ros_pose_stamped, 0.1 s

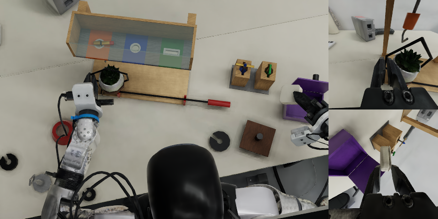R 244 -337 115, 82 27 -50, 27 59 76, 21. L 384 169 93, 96 -13 -26, -13 -99 1, 4. Camera -5 42 1085, 27 -4 -96, -16 -99 0
right_pose: {position: {x: 0.2440, y: -0.3368, z: 0.1154}, orientation: {x: 0.317, y: 0.807, z: 0.320, w: 0.382}}
right_gripper: {position: 0.0208}
left_pose: {position: {x: 0.3836, y: 0.1688, z: 0.0928}, orientation: {x: 0.792, y: -0.049, z: 0.607, w: 0.043}}
left_gripper: {position: 0.0039}

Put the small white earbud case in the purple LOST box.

right_pose: {position: {x: 0.2384, y: -0.3550, z: 0.1087}, orientation: {x: 0.313, y: 0.819, z: 0.291, w: 0.384}}
right_gripper: {position: 0.0000}
left_pose: {position: {x: 0.3838, y: 0.1726, z: 0.0940}, orientation: {x: 0.792, y: -0.046, z: 0.607, w: 0.041}}
left_gripper: {position: 0.0000}
